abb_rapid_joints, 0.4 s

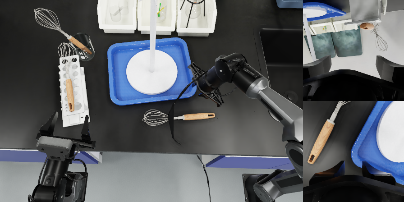R joints 30 100 -75 6 59 80, 315 -109 100, 17 18 -97, 77 59 25, 32. L joints -3 1 0 -3 12 9, 183 297 160, 99 -10 -4, 10 99 12, 86. Camera -39 55 807, 40 0 -92, 1 -100 1
T_ROB_R: MoveAbsJ [29.9,100.0,-75.0,5.5,58.6,79.9], vmax, fine, tool0;
T_ROB_R: g_MoveTo 32.5;
T_ROB_L: MoveAbsJ [-2.6,0.6,0.4,-2.8,11.9,8.8], vmax, fine, tool0;
T_ROB_L: g_MoveTo 85.6;

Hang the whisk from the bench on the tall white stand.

T_ROB_R: MoveAbsJ [30.4,97.8,-64.8,16.2,59.8,104.5], vmax, fine, tool0;
T_ROB_R: g_MoveTo 31.6;
